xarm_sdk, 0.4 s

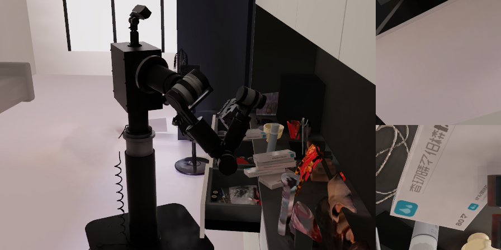R 398 -304 171, 58 -28 -77, -49 -87 -5, 54, tips -105 -52 140, -138 -145 127, -88 -136 135, -65 -154 128. L 484 415 -83, 91 29 -30, 29 -96 -4, 114, tips -112 41 144, -161 174 130, -135 196 130, -109 215 121. Base. Camera -477 -1763 821, 36 87 -34, 92 -38 0
right.set_servo_cartesian([397.6, -304.4, 171.1, -176.6, -39.8, -31.3])
right.set_gripper_position(403)
right.move_thumb(-105.0, -52.2, 139.6)
right.move_index(-137.6, -144.7, 127.0)
right.move_middle(-88.2, -135.6, 135.3)
right.move_ring(-64.6, -154.2, 127.5)
left.set_servo_cartesian([483.8, 414.8, -83.3, -172.6, -72.4, 9.8])
left.set_gripper_position(850)
left.move_thumb(-111.7, 41.2, 144.2)
left.move_index(-160.7, 174.1, 129.9)
left.move_middle(-135.4, 196.0, 129.5)
left.move_ring(-109.1, 215.2, 121.4)
base.move(0.0, 0.0, 0.0)

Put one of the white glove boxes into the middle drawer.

right.set_servo_cartesian([417.1, -191.2, 138.0, -176.9, -35.6, -40.0])
right.set_gripper_position(393)
right.move_thumb(-105.1, -52.2, 139.6)
right.move_index(-137.5, -144.7, 127.4)
right.move_middle(-88.4, -135.8, 135.3)
right.move_ring(-65.1, -154.8, 127.6)
left.set_servo_cartesian([483.6, 415.0, -83.3, -172.7, -72.3, 9.9])
left.move_thumb(-111.7, 41.4, 144.1)
left.move_index(-160.5, 173.9, 130.0)
left.move_middle(-135.2, 195.7, 129.7)
left.move_ring(-108.6, 214.6, 121.7)
